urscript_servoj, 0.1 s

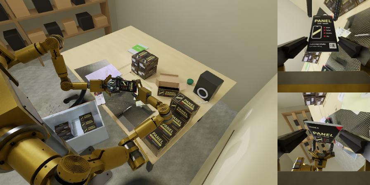R joints -55 77 113 -63 63 93 26, 604 -89 196, 20 90 -39, -34 -31 -89, 91. L joints -15 98 66 -107 -11 77 -100, 556 -7 185, 86 -41 -30, -46 -37 -81, 88. Camera 133 -643 983, 45 47 -76, 72 -69 0
servoj([-0.9548, 1.3412, 1.9684, -1.1054, 1.0992, 1.6190, 0.4477]) # right
rq_move(0) # right
servoj([-0.2601, 1.7151, 1.1603, -1.8733, -0.1834, 1.3363, -1.7387]) # left
rq_move(10) # left

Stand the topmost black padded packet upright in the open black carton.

servoj([-0.9328, 1.3395, 1.9596, -1.0899, 1.0830, 1.6227, 0.4637]) # right
servoj([-0.2592, 1.7146, 1.1605, -1.8707, -0.1852, 1.3386, -1.7399]) # left
rq_move(42) # left
